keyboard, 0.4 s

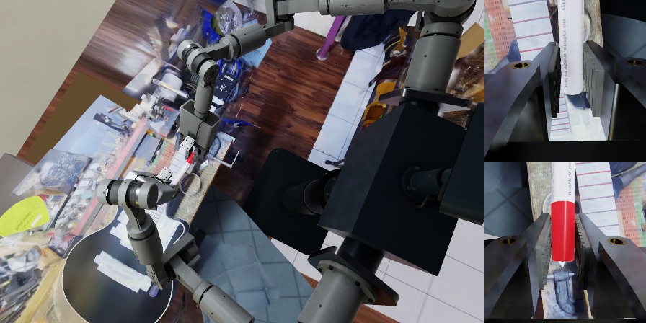R -155 803 151, -27 87 -41, -83 0 55, 15. L -214 797 61, 8 99 11, 84 -1 -55, 15. Base. Camera 1014, 0 99 17, 100 0 0

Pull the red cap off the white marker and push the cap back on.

R> d2 w1 x15 L> s1 i1 e1 x15
